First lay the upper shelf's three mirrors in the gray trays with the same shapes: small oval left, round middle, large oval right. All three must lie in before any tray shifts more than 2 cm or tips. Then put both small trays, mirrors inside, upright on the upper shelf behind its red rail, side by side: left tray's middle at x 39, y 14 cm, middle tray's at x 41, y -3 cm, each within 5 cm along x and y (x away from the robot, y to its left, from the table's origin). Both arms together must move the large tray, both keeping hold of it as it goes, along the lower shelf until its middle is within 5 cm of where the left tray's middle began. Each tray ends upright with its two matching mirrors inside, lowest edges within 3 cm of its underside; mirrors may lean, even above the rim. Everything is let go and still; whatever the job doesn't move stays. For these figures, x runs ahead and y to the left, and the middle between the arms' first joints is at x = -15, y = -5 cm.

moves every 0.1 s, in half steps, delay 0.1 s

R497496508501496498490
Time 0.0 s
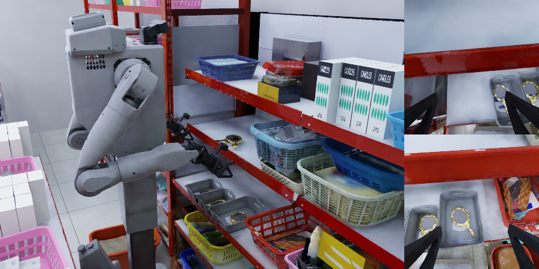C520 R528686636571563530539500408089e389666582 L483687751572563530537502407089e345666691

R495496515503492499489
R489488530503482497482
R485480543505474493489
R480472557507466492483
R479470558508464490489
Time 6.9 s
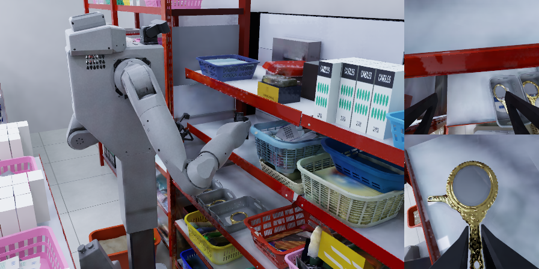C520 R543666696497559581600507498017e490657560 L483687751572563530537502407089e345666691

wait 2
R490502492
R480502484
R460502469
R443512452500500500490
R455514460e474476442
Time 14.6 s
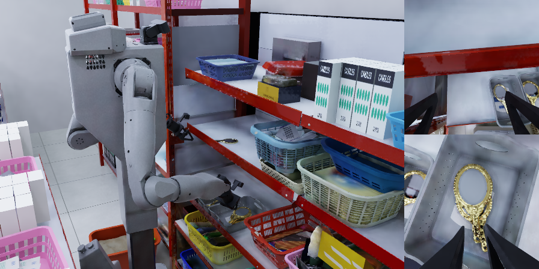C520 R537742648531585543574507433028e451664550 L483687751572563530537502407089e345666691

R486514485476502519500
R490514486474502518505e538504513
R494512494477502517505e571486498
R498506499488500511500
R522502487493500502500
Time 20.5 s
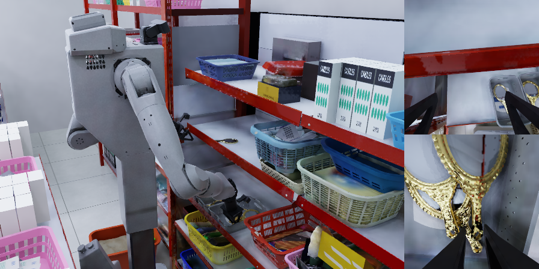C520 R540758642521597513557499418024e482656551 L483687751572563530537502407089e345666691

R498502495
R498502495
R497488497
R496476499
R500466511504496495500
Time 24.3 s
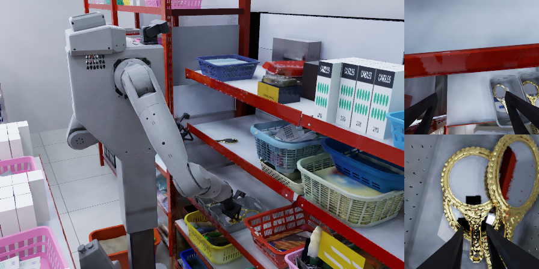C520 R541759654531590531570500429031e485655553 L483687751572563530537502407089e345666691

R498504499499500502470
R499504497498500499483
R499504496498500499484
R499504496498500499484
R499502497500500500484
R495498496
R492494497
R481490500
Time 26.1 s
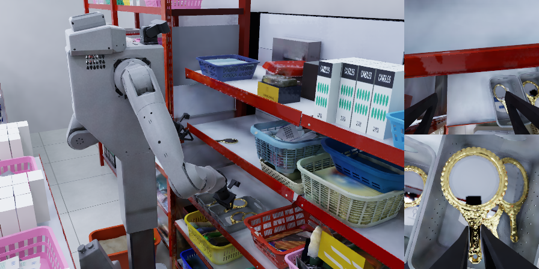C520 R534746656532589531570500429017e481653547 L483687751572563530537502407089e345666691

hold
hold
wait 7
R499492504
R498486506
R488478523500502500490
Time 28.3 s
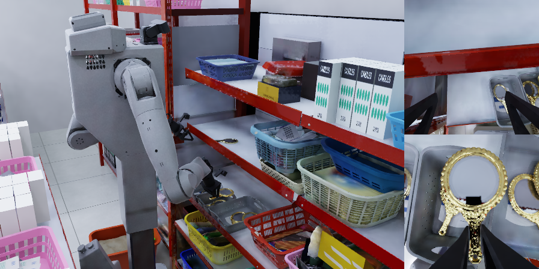C520 R516741681533591527561501420017e471667563 L483687751572563530537502407089e345666691

R470534532501504504490
R481550519499506504490
R493558513497506503490
R495552513e473520535
R499538510e474516527
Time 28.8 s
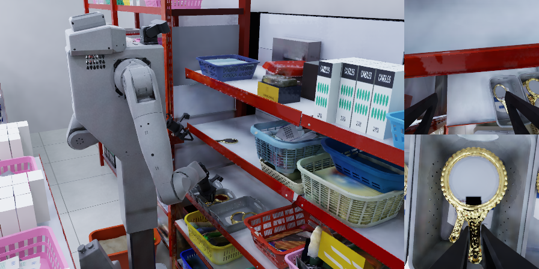C520 R513753684531592524558502419017e465673572 L483687751572563530537502407089e345666691

R494532506
R490522505
R494514504
R500506506500502500514
R500502506500502500513e485506512
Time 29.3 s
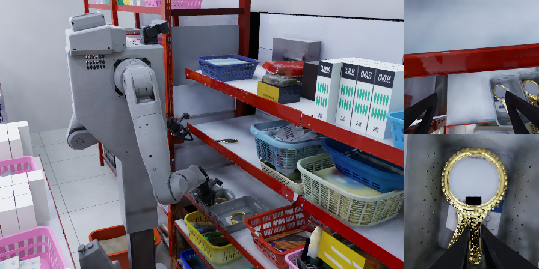C520 R512757685530592524558502418017e462675574 L483687751572563530537502407089e345666691

R500500506500500500512e484506509
R496500505
R492482504500500500500
R494464504503500499500
R496442505
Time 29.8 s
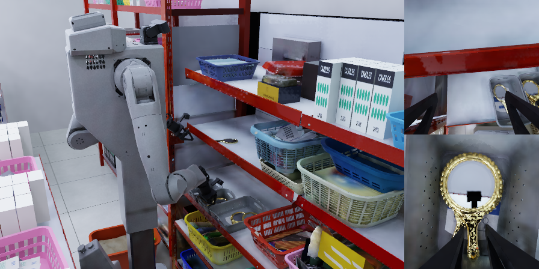C520 R512754686532592524557502418028e460675575 L483687751572563530537502407089e345666691

R499430502505500498500e478498484
R506436494e476498483
R498450495503500497500
R492476499
R495496496
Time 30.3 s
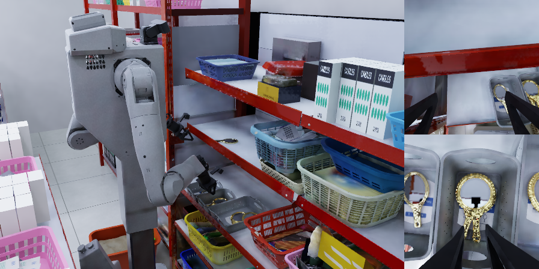C520 R512740687533590528557505418028e457675572 L483687751572563530537502407089e345666691

R500504494
R501502496
hold
R501502496
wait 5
R506498489 L503492492498504499477
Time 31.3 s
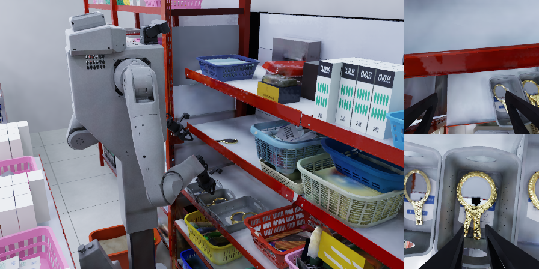C520 R512740686533590528557504418028e457674570 L483687751572563530537502407089e345666692

R510496478503502497500 L507484486496506499477
R522494455506504494505 L515468469491514495466
R529492436509506493505 L522454457488518492480
R522496450505504493500e487484459 L517466470493512495489
R523496447503504492500e481482459 L516466472493512495480
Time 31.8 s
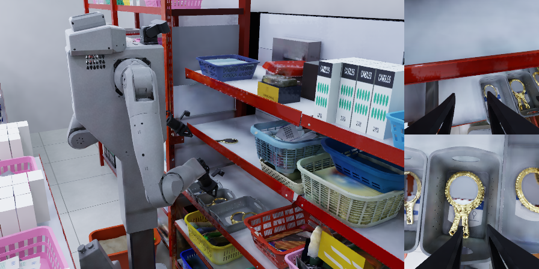C520 R517740675538588530555504417032e457670562 L486680745576562520529496404043e345667695

R516492450510504495500 L520460461489518494479e500506540
R514492443513504494500 L524454451487520493489e501508551
R528498421505506491500 L529450455492518493500
R537496420506506489500e489464443 L534456459496516494500
R532494429508506490500e485466448 L536458458494516494500
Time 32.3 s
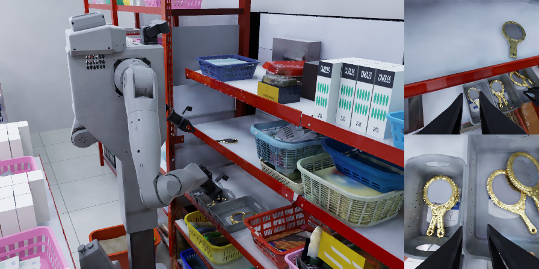C520 R523738662544582535552509415032e455663549 L491671734581559503515485402021e348669706

R523500430507506492500 L543466462499512496500
R520504431508502494500 L549472471507508498500e537510628
R525502430506504494500 L554476468507506498500e553512614
R533500425505506491500 L562482469509504499500
R532502429507504492500 L568486477515500501500
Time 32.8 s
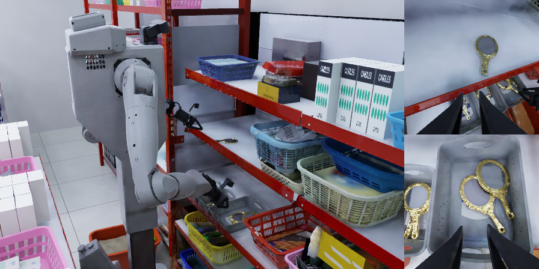C520 R531737646552576540549511414032e453655538 L503665724581558499508487401021e357672727

R525508430506502494500 L569486478513496500500e593518567
R522510433504504495500e487474472 L571488474513498500500e598516565
R523506440504504495500e485480478 L577488481515496499500
R516504455504504495500 L573490479513498500500e598514535
R504506472 L566494481509498499500e587510525
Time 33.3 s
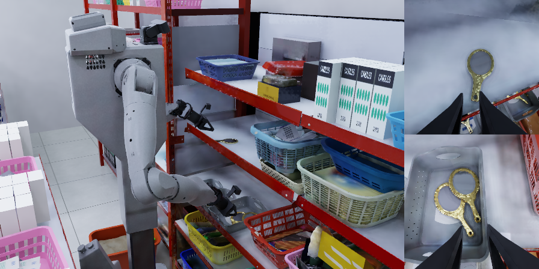C520 R537738632556572541547513413032e452649531 L516665719580559507511496401021e375676738

R504504478503500499500 L555496488507498498500
R507500486 L544502496506498500500
R508498488 L531504496
R506498494 L525506494e530498517
L520508499e525494524
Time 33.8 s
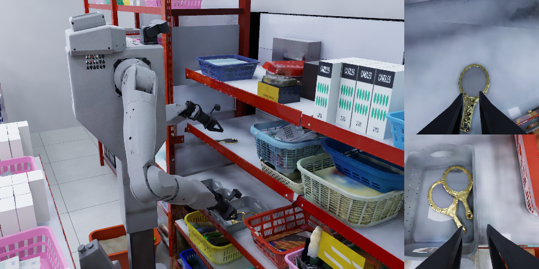C520 R538739628557571542548514413032e452646529 L527665715580559510512500401021e389677740

L519506500502500501500
L515506505
L514506503
L512506502e516494521
L513508500e517492525
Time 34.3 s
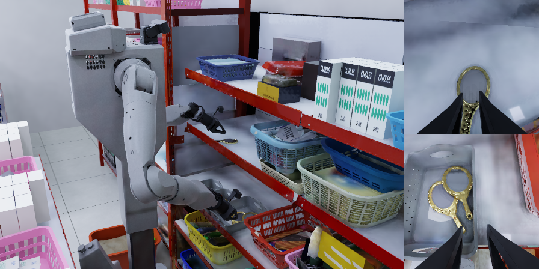C520 R538739628557571542548514413032e452646529 L531667715580560510512501401021e392677743

L509506503
L505502510
L501500504
hold
hold
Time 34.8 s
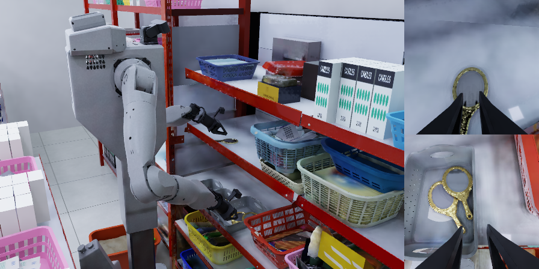C520 R538739628557571542548514413032e452646529 L532668715580560509511501401021e395676745

L508506503501498503500
L516514503
L531526503
L542532502499500502500
L536530500e534494518
L529518502499500502500e529492521
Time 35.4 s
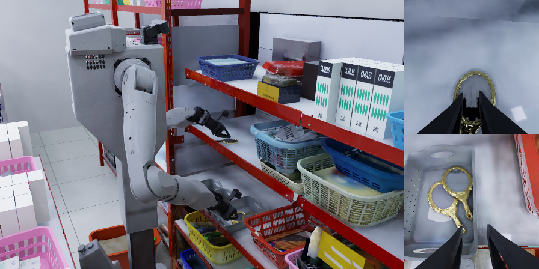C520 R538739628557571542548514413032e452646529 L538675716578562511513502401021e398676746

L515510501
L506508506
L501512503
L501512503
L501512503e503492520
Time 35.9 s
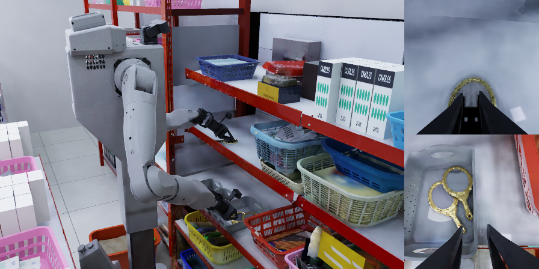C520 R538739628557571542548514413032e452646529 L540676717578562511513502401021e401675749

L501512498e503490522
L509512503
L522510514
L532508518
L538508520
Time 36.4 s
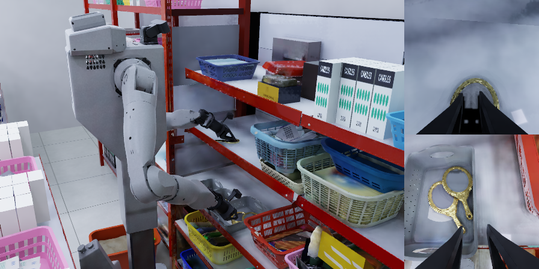C520 R538739628557571542548514413032e452646529 L544676719579560512513502401021e405673752

L541508521
L542508519e539486522
L536508517e536484525
L529510513
L514496514
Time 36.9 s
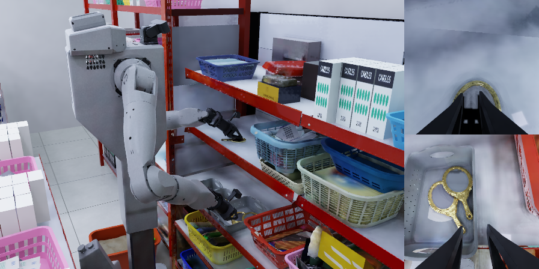C520 R538739628557571542548514413032e452646529 L554676723579560512513501401021e412671755

L499482502
L473474492499502502513
L451470489499502502513e472494520
L440482489499502502517e460492524
L446498498501502503511
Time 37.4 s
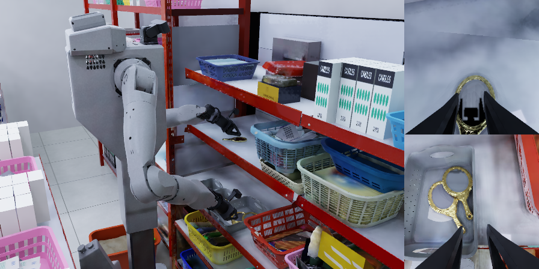C520 R538739628557571542548514413032e452646529 L547671722578561510512501401038e410670757

L455506497499500502506
L463506495
L470502496
L484500498e492492516
L485500499e495490520
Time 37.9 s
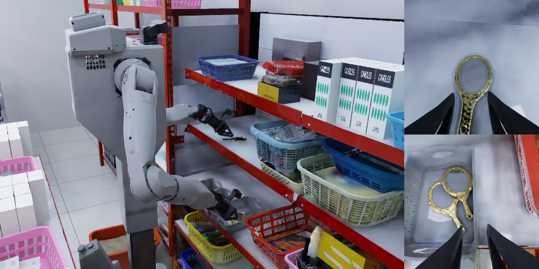C520 R538739628557571542548514413032e452646529 L539672721577563510512501401044e403670760

L487500502
L485498501
L484498497
L482500496
L484502498
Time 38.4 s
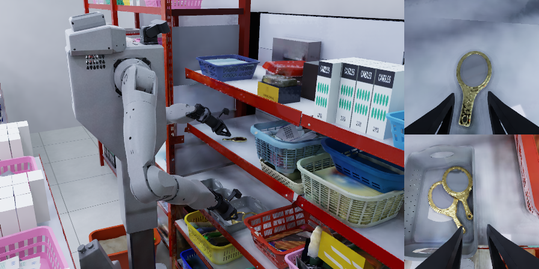C520 R538739628557571542548514413032e452646529 L536672721578562510512501401044e401668762

L491502501
Le503496510
Le506496508
hold
hold
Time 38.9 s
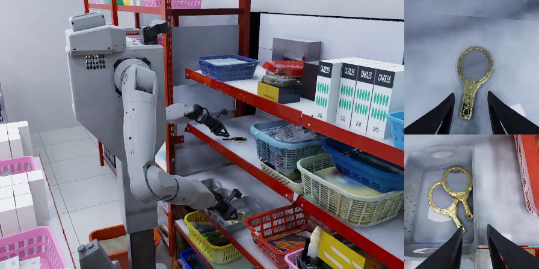C520 R538739628557571542548514413032e452646529 L535672721577563510512501401044e399668763

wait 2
L500508500500500506500
L502518501499502510500
L503522499499502510500
L504526501499502510500
L503520499500502506500e511492512
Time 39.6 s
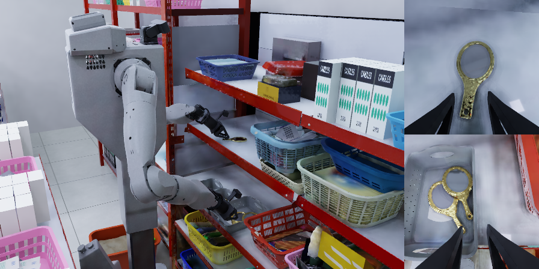C520 R538739628557571542548514413032e452646529 L534676721574567509511501401044e400668763

L502512501e508490518
L501508503
L499510504
L499512502
L499512502
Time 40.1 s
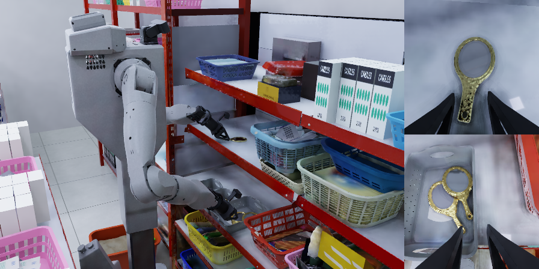C520 R538739628557571542548514413032e452646529 L535678721573568509511501401044e402667765

L499510496e504492512
L500506489e507494509
L495508485
L497504484
L498504487499500502460
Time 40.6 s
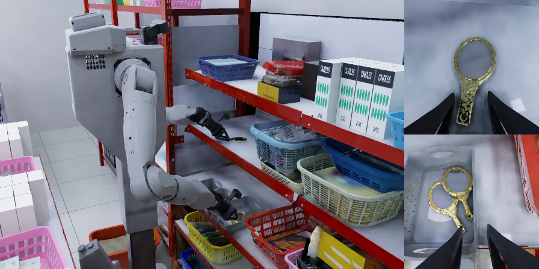C520 R538739628557571542548514413032e452646529 L535679721573567510512502401044e402666766

L498504489499500502460
L499504491497502501470
L498504495499502502476
L496504499500500500476
L497504497500500500476
L497488497
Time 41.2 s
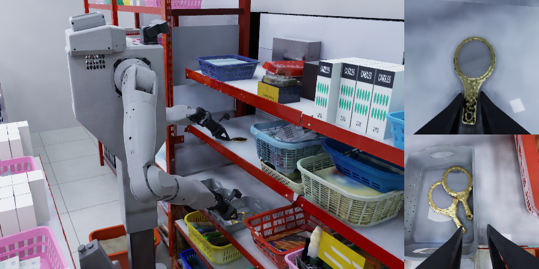C520 R538739628557571542548514413032e452646529 L536678720573567510512502401024e403666765

L499472497501502498490
L501450498500502489490e502492513
L502432501500500481490
L501452504503498486490
L502478507503500492490
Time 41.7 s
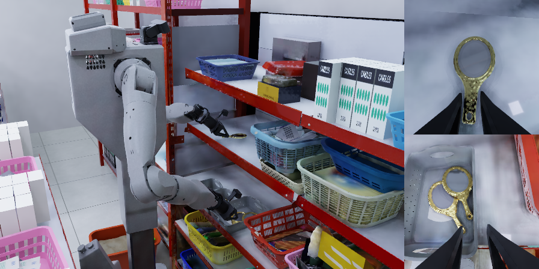C520 R538739628557571542548514413032e452646529 L534670718577563509511501401024e402666766

L503494503
L504496506
L504496506
L504494506
L501496503
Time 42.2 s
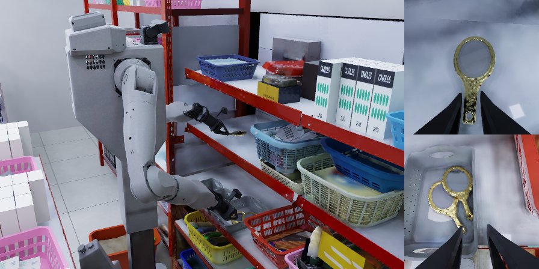C520 R538739628557571542548514413032e452646529 L535670718578562509511501401024e402665767

hold
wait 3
L487498500
L475498498
L449498495
L430500494499502497490
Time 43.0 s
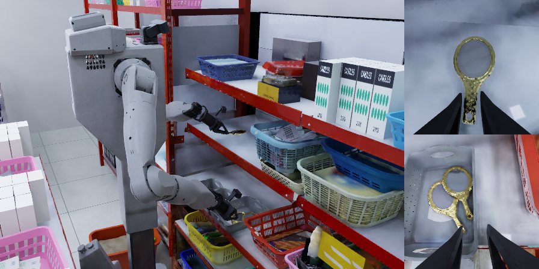C520 R538739628557571542548514413032e452646529 L532668718579561509511501401024e400664768

L444504497
L442506501e436494501
L435502498498502499490e426496493
L420496491
L439510487
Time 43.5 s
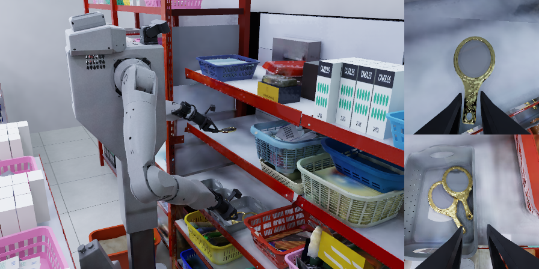C520 R538739628557571542548514413032e452646529 L516666718581558508510500400024e384662770

L444508495500502500490
L439498497e426480499
L422496498499502496490e408472497
L438510491e426486486
L433510487e426476493
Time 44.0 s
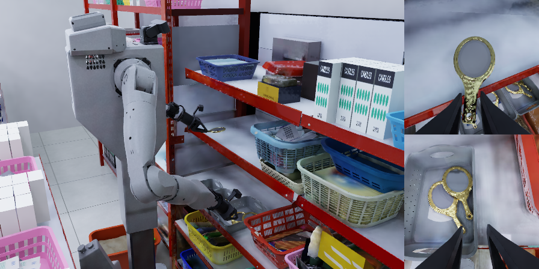C520 R538739628557571542548514413032e452646529 L503667717582557506508500400024e368656772

L427508491
L421502495498502499490
L421522495499502504490e413448501
L423536500502502507490e414454486
L434536495500500506490e426468476
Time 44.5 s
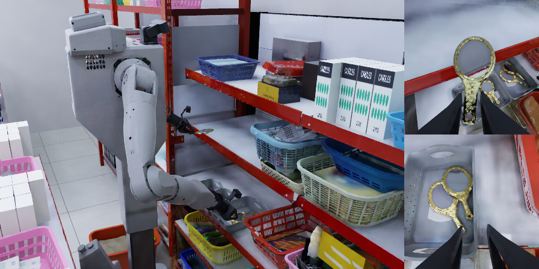C520 R538739628557571542548514413032e452646529 L489667717583556505507499400024e353647773

L436556494500498513490e435474475
L441568498501496515490
L455566501503496516490
L471572504503496516490e469512455
L483572507503494516490e473528437
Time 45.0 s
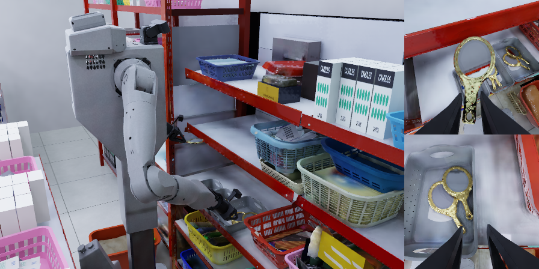C520 R538739628557571542548514413032e452646529 L477682717577564508508502400024e341644766

L487574502498490516490
L494578492494490517490
L511574500497488516490
L520570503497488514490e512556419
L530564500496486511490e518562409
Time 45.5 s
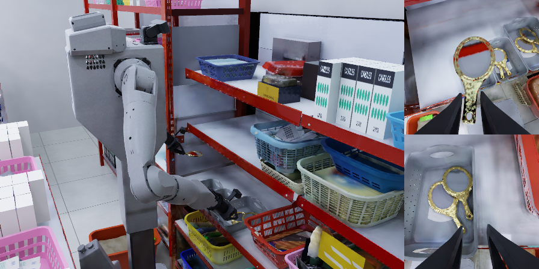C520 R538739628557571542548514413032e452646529 L477701718566574513516503401024e341653754

L533566497493486513490
L533570491493486514490
L526540499497490509490
L527538501497490508490e526534445
L528550499495488509490e531538437
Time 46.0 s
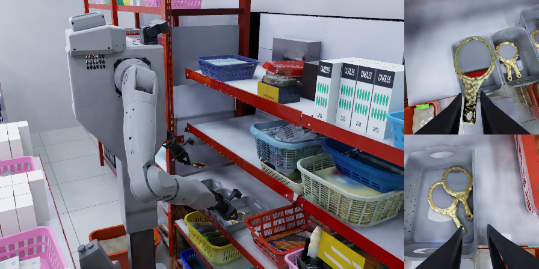C520 R538739628557571542548514413032e452646529 L483713718558580517525502403024e348665738

L533572497493486514490
L524544494495492509490
L523540495497492508490
L523552500497490509490
L524568498495488513490e542530441
